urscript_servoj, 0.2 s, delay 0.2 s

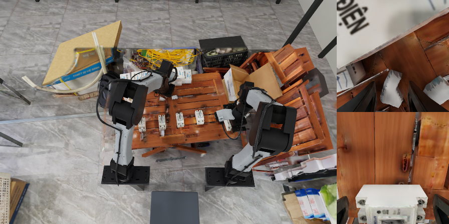R joints -11 96 54 -52 -8 -113, 255 -256 26, -4 15 -99, 98 20 -1, 97. L joints -21 120 81 -31 -1 -1, 437 62 19, 34 -12 -93, -34 -94 0, 37. Camera -136 36 883, 46 1 -89, 2 -100 0
servoj([-0.1925, 1.6735, 0.9477, -0.9098, -0.1405, -1.9679]) # right
rq_move(2) # right
servoj([-0.3719, 2.0895, 1.4219, -0.5324, -0.0105, -0.0261]) # left
rq_move(158) # left

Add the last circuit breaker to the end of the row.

servoj([-0.1947, 1.6982, 0.9400, -0.8834, -0.1434, -1.9519]) # right
rq_move(17) # right
servoj([-0.3717, 2.1013, 1.4095, -0.5188, -0.0110, -0.0254]) # left
rq_move(173) # left
